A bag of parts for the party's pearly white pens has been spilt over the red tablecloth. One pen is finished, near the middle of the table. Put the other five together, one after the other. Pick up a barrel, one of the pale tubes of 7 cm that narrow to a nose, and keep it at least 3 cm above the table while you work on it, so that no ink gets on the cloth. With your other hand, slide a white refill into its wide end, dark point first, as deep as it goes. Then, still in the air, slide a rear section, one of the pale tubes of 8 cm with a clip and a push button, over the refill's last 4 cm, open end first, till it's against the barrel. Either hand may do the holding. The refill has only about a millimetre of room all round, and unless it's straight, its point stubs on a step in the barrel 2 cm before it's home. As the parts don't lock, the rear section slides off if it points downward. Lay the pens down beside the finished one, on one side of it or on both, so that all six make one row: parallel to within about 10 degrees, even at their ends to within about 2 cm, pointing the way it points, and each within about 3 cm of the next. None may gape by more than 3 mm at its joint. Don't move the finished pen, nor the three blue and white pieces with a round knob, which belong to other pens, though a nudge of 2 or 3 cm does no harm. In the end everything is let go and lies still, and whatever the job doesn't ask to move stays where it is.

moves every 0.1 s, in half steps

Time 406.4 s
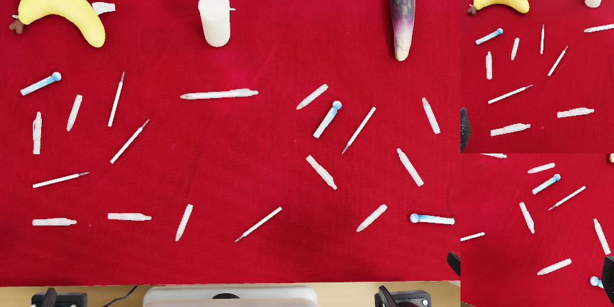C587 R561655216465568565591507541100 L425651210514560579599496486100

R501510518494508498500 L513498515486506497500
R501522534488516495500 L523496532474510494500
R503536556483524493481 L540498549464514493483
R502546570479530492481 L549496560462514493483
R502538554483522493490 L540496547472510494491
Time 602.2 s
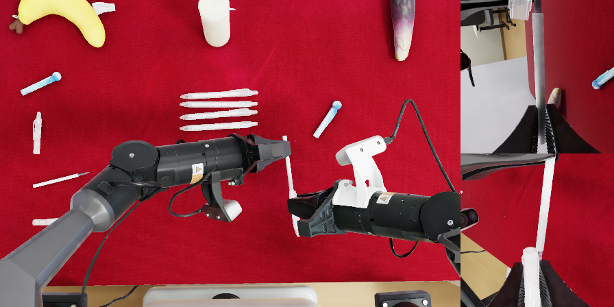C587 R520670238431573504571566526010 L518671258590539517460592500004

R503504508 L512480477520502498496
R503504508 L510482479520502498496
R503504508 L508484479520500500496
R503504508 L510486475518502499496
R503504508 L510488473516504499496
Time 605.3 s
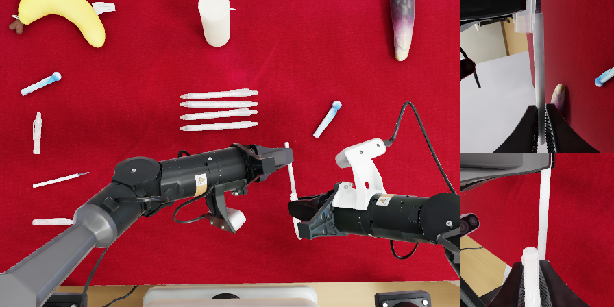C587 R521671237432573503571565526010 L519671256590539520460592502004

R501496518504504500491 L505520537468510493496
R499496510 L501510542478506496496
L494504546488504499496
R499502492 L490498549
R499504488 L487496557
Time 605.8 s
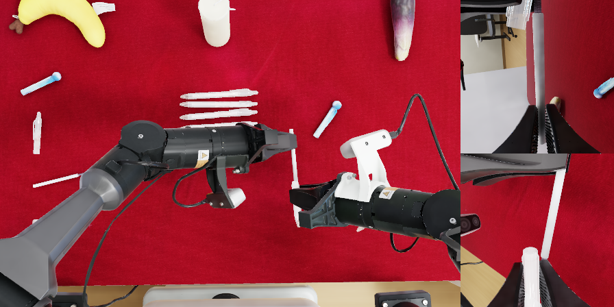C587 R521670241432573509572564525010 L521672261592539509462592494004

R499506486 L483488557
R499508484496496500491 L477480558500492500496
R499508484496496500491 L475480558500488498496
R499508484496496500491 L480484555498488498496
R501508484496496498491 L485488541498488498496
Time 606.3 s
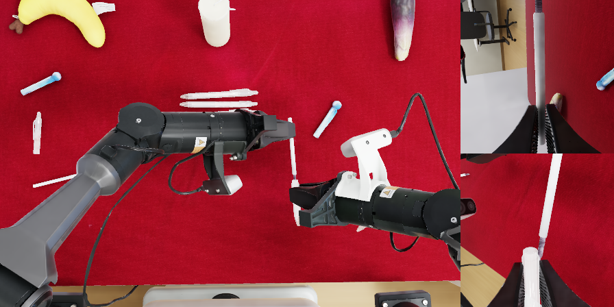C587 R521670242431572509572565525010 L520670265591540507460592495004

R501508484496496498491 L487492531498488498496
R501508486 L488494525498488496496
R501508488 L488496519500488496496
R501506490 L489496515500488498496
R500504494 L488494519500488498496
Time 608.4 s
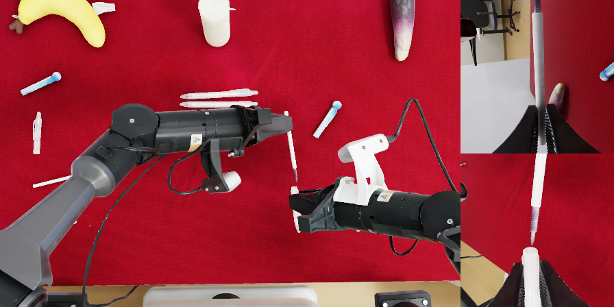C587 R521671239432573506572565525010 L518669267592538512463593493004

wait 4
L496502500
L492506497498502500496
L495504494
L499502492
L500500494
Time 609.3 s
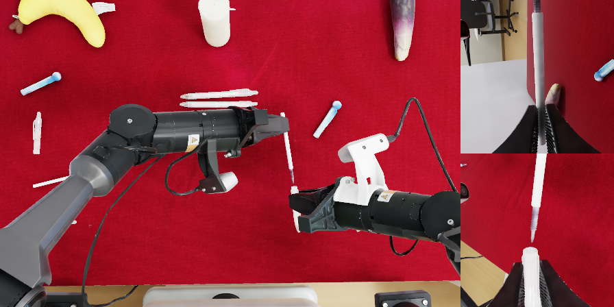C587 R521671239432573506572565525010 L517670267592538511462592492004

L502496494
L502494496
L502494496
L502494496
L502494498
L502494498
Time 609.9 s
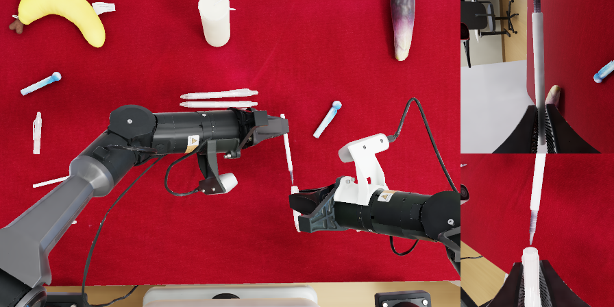C587 R521671239432573506572565525010 L517670266592538511462592492004

L502496498
L502496500
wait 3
L502498496
L504500494
L505500490
L505500488
L503500488
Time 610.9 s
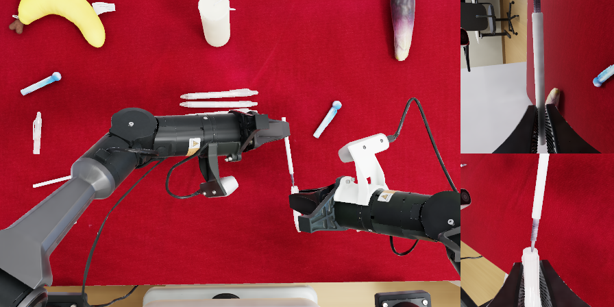C587 R521671239432573506572565525010 L518671265592538510463592492004

L503498488
L503496492
L502496496
L500496500
hold
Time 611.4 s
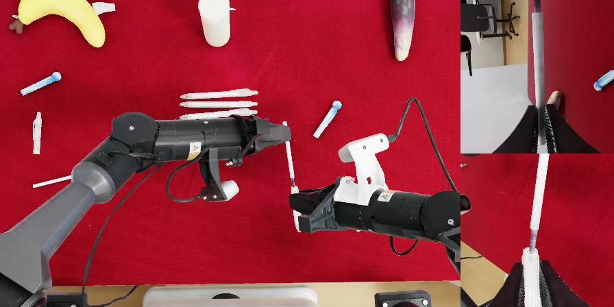C587 R521671239432573506572565525010 L518671263592538510463593492004

hold
hold
hold
hold
hold
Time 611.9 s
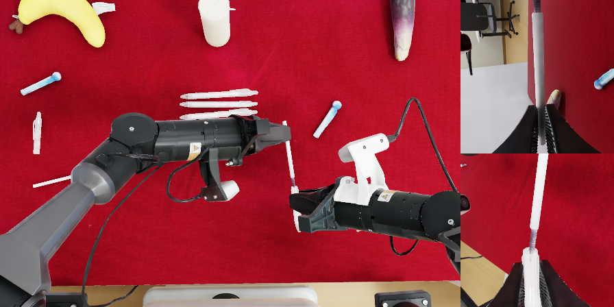C587 R521671239432573506572565525010 L518670264592538511463592492004

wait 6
L502500498498502500496
L502502496
L502500502
L502500506
L502500502
L502502500
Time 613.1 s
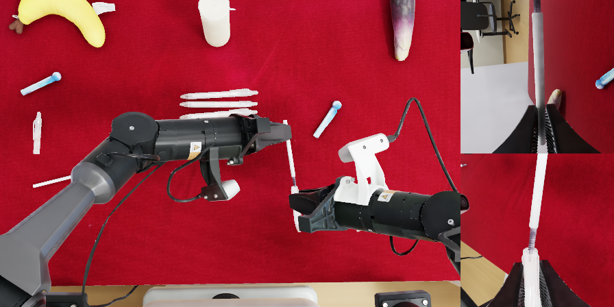C587 R521671239432573506572565525010 L518670264592538511463593492004

L500504498
L500504498
L500504498
L502504498
L502504498
L500504498
L500504498
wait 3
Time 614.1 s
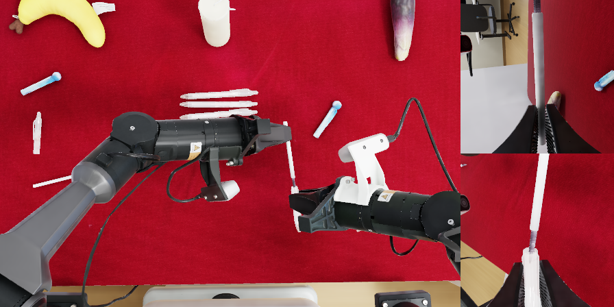C587 R521671239432573506572565525010 L518670264592538510463592492004

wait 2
L500496498
L498492496
L499490490
L501488486
L501490486
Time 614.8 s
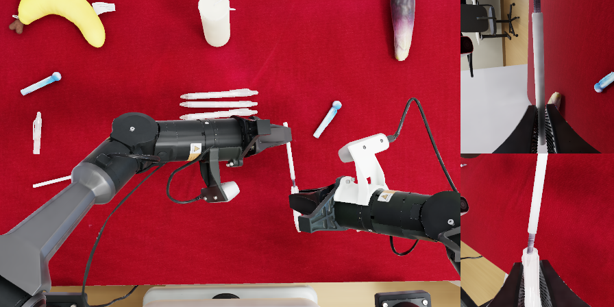C587 R521671239432573506572565525010 L518670263592538509463592491004

L501490484
L501492484
L501492482
L502492480
L504492480
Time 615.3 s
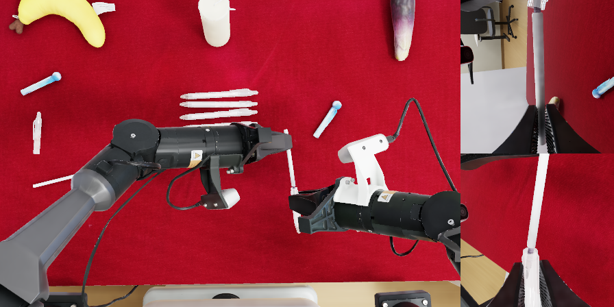C587 R521671239432573506572565525010 L518670260592539509462592491004

L503492482
L503492484
L503492486
L503490484506498498496
L505490482510500501496
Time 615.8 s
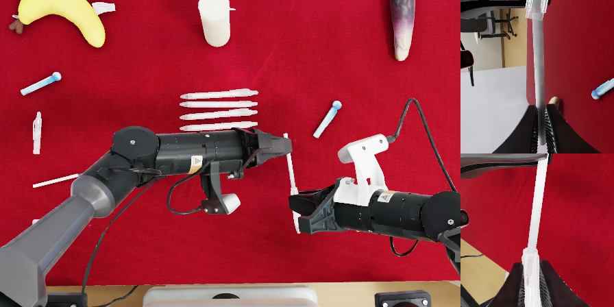C587 R521671239432573506572565525010 L518670259592539511462592492004

L506488480516500501496
L506488478518502501496
L506488476522502502496
L508488473522502502496
L508488471522502504496
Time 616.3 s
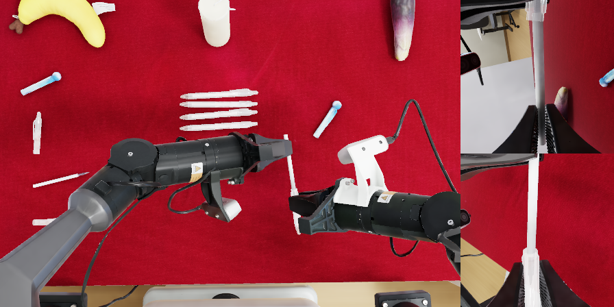C587 R521671238432573505572565525010 L518668258591538517461592503004

L509490469522504504496
R498498504 L511492467520504504496
R498498504 L511494465516506503496
R500498504 L511500461510506503496
R498498504 L512504457504506500496
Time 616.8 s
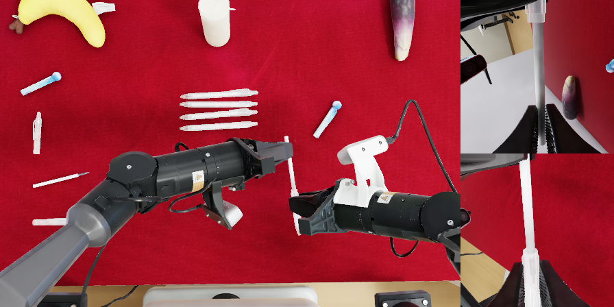C587 R521671238432573505572565525010 L518667258590538523459590513004

R498498504 L514506451502508500496
R500498506 L514506447500508500496
R500498506 L516506449500510502496
R500498506 L518508445498512502496
R499498508 L519508441498512500496
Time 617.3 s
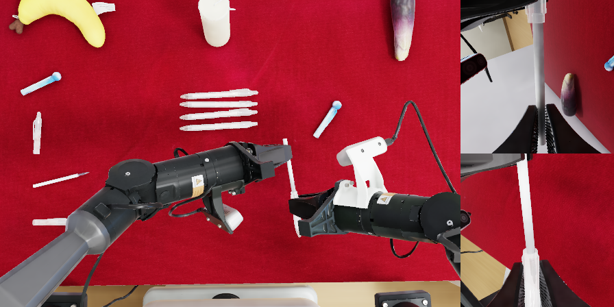C587 R521672237432573504572565525010 L518667257589538525458590513004

R499496510 L519510437498512500496
R499496512 L521510434500512500496
R499494514 L521508434500514500496
R499494516 L524508432500516500496
R499494518506504500491 L500500500500500500496
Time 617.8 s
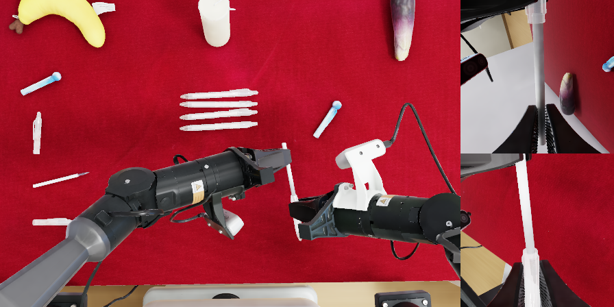C587 R521672236432574502571565526010 L518667255589538527458590512004

R498492520506504500491 L500500500
R498492520506506500491 L502500494
R499494514 L505502488
R499496510 L505506484
R499498508 L505506482
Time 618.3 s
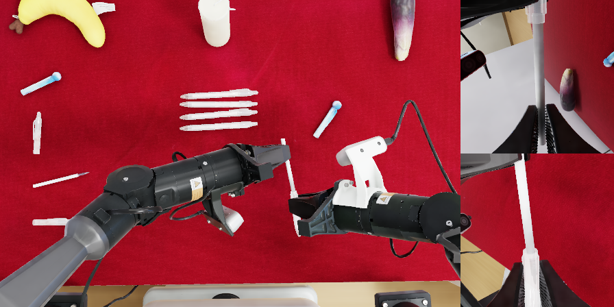C587 R521671237432574504572565526010 L517667257588537528458590512004

R499498508 L505506482
R500498506 L502500502
R500498506 L498498520
R500498506 L500496522
L501506516490506497496
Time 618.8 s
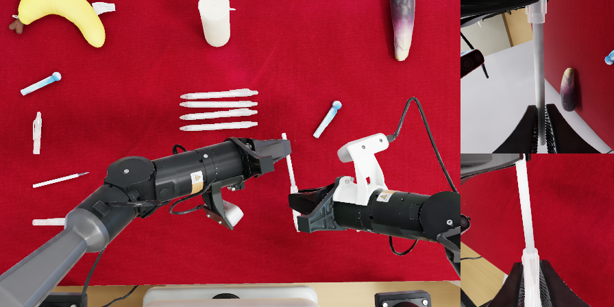C587 R521671240432573507572564526010 L517666259589538526458590512004

R500502494 L501516512478508496496
R501502490 L503522512470510496496
R501502490 L503522512468510495496
R499502490 L501518510478508496496
R499502490 L499516510480506496496
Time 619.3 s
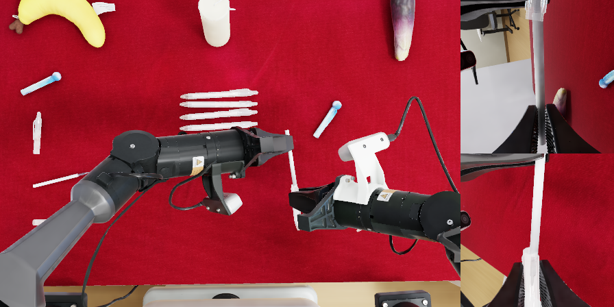C587 R521671240433573508572564526010 L519669260591538515462592499004

R501502492 L499516512482506497496
R500502494 L499516514480504498496
R500502494 L495512516486502499496
R498502494 L492506519492500499496
R498502494 L493504517
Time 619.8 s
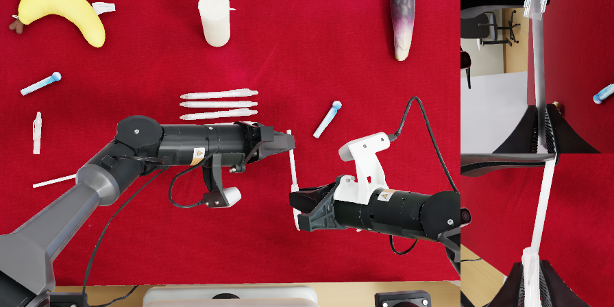C587 R521671240432573507572564525010 L520671260593537506463593491004

R500502494 L493504513
R500502494 L493502515
R500502494 L493502515
R498502496 L493502515
R500502496 L493502515
R500500496 L491502515
L493502515
L493502515
L493502513
L495502512
L495502510
L497502508
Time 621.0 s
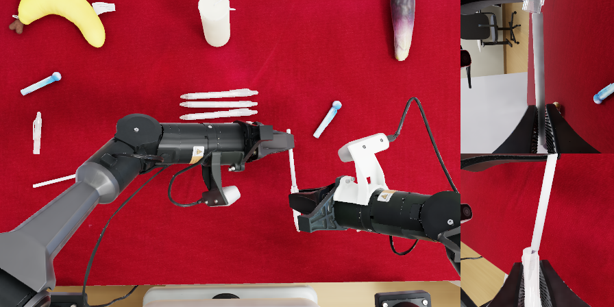C587 R521671239432573507572564525010 L519671261593537506463593491004

L498502506
L498502504
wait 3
L500500504
L500500506
L499496510504500500496
L499494516508500503496
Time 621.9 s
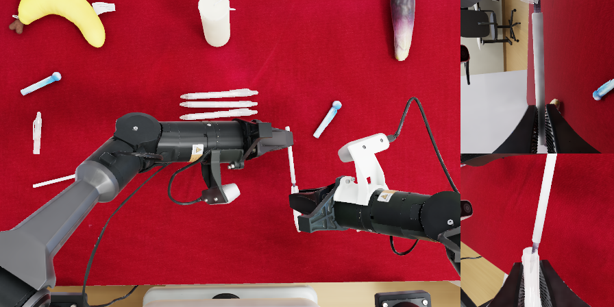C587 R521671239432573507572564526010 L519672262593537507463593491004

L499494514510502503496
L499494514508502501496
L499496512
L500498504
L500498498
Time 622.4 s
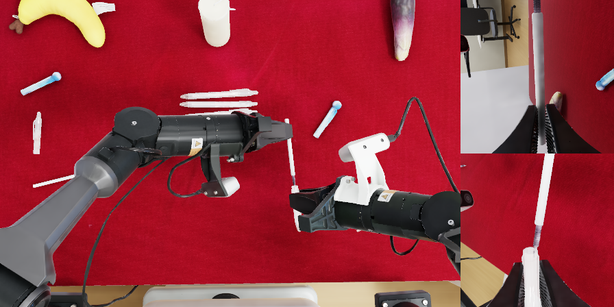C587 R521671239432573507572564525010 L519671265592537508463593494004

L500498494
L500498494
L500498494
L502498494
L500498494
L500498496
L500498496
L500498496
L500498496
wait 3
L501494492
L501492488
L501490486
L501488484
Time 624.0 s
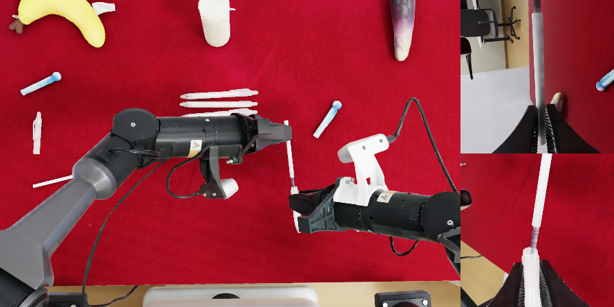C587 R521671239432573506572564526010 L518671264592538508463593495004

L503488482
L506490480
L508492481
L508494481
L510496479
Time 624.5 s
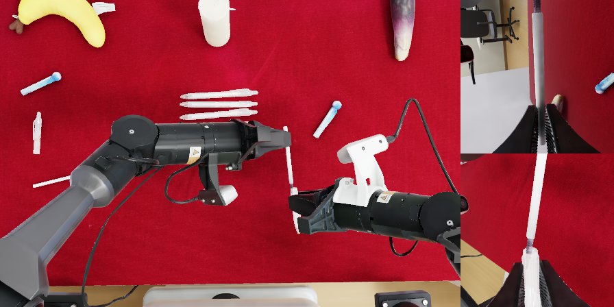C587 R521671239432573506572564526010 L518670261592538508462592496004

R502500504 L510496477
R502500504 L510496479
L508496481
L507496483
L507494485500498500496
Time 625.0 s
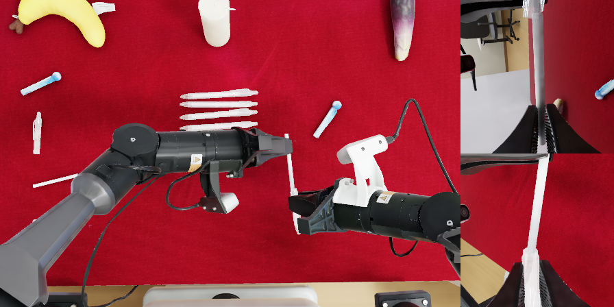C587 R521671238432573505572565526010 L519670259592538508462592496004

L507494483504498500496
L508492481510498501496
L508490479514498501496
L510490477516500501496
L510492475518500501496
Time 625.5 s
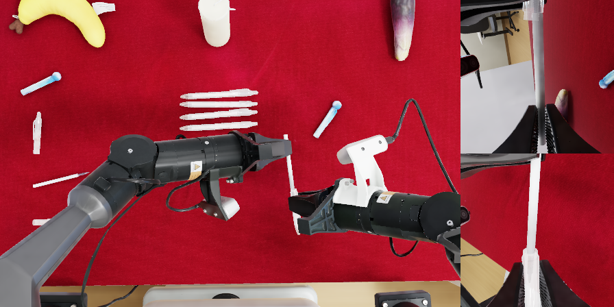C587 R521671238432573505572565526010 L518668258591538515461592504004

L510492473516502501496
L511494469516502501496
L513496467512502501496
R500500504 L513498465510502501496
R500500504 L515502461504504500496
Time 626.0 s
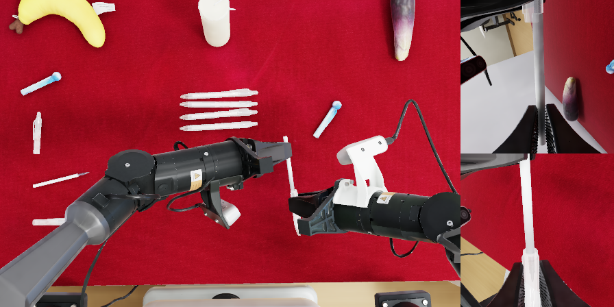C587 R521671238432573505572565525010 L518667258590537522459590514004

R500498504 L516506457
R500498506 L518508453498506500496
R500498506 L518508447496508500496
R500498506 L518510445496508500496
R499498508 L521510441496510500496
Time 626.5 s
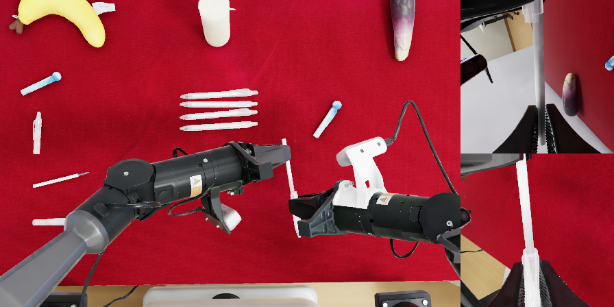C587 R521671237432573503572565526010 L517667256589537525458590514004

R499498510 L521510443496512500496
R499496512 L523510440496512500496
R499496514 L523510438494512500496
R499496514 L525512434494514500496
R499494516 L500500500500500500496
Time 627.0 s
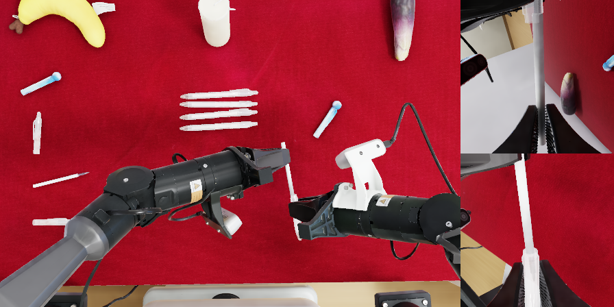C587 R521672236432574502572565526010 L517667255589538526458590514004

R499494518506504500491 L500500500
R498494520506504500491 L502500494
R499496512 L505504488
R499498508 L505506484
R500498506 L505506482
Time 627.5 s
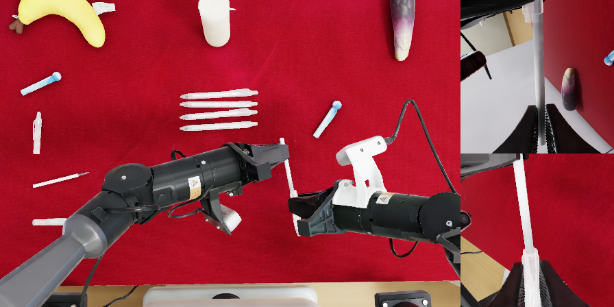C587 R521671238432573504572565526010 L517666257589537528458590514004

R500498504 L507508483
L508508481
L508508481
L508508479
L504504498
L503500516
L503500516
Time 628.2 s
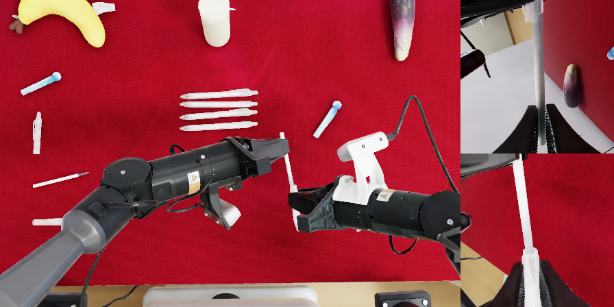C587 R520670240432573507572564526010 L517665259589536527458590516004

R501504490 L505514508484508499496
R501506484494496502491 L508524505474510498496
R499506484494496502491 L510528505466512497496
R499506482494494502491 L512530505464512497496
R497506484496494500491 L508526501472508498496
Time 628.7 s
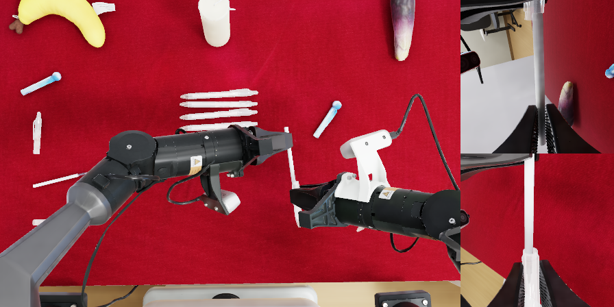C587 R521670241432573509573564526010 L518667261591537517461592506004

R497506484496496500491 L506524500476506498496
R497504486496496500491 L506524504476506498496
R497502488 L505522506476506498496
R497500490 L503516510482504499496
R499502492 L501510512488500501496
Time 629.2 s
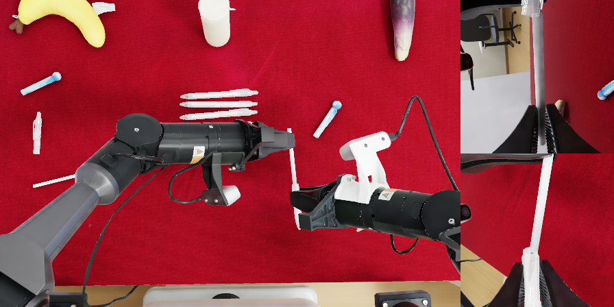C587 R521671240432573508572564525010 L520671261593537506463593495004

R498502494 L499508510494498502496
R498502496 L500506506
R500500496 L500506506
L499506508
L499506508
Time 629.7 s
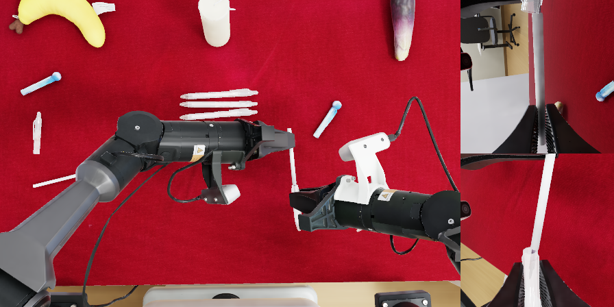C587 R521671240432573507572564525010 L520671261592538505462592495004

L499506508
L500504506
L500504506
L500504506
L500502506
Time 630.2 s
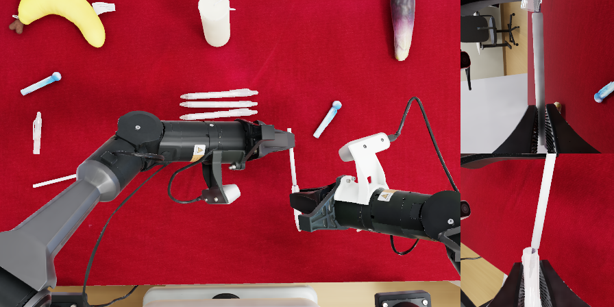C587 R521671240433574507573564525010 L520671261592538505462592493004

L500502506
L500502504
L500500504
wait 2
L496496498500496500496
L493494493500494500496
L495490490
L497484486
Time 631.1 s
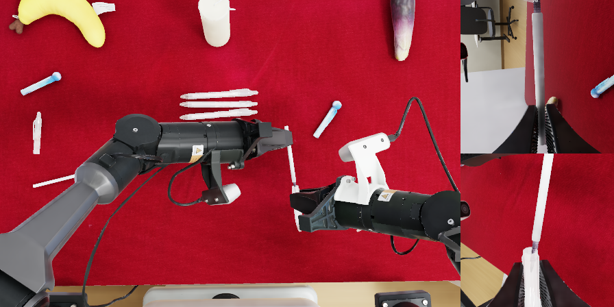C587 R521671239433574506573564525010 L519672262592538508463592490004

L499484484
L501486482
L501486482
L504486480
L504486480
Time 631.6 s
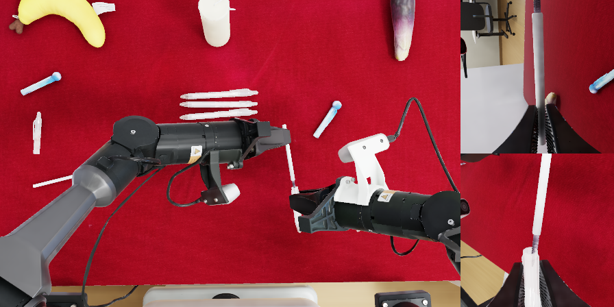C587 R521671239432574506572564525010 L518671262591539510462592490004

L504488480
L505488482500506498496
L505490484
L505492488
L503494492
